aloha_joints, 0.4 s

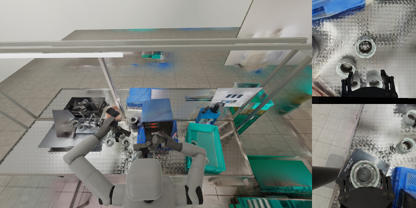R joints 66 27 -65 -113 27 59 61, 266 98 167, -18 60 -78, 96 29 0, 68. L joints -118 51 129 -86 -23 14 -76, 456 322 108, 0 0 -100, -98 21 0, 72. Camera -51 -53 1168, 66 2 -75, 0 -100 -2
[-2.063, 0.888, 2.259, -1.496, -0.399, 0.249, -1.318, 0.99, 1.149, 0.473, -1.129, -1.971, 0.468, 1.038, 1.071, 0.94]

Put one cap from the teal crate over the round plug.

[-2.063, 0.888, 2.259, -1.496, -0.399, 0.249, -1.318, 1.00, 1.128, 0.494, -1.171, -1.973, 0.490, 0.992, 1.014, 0.79]
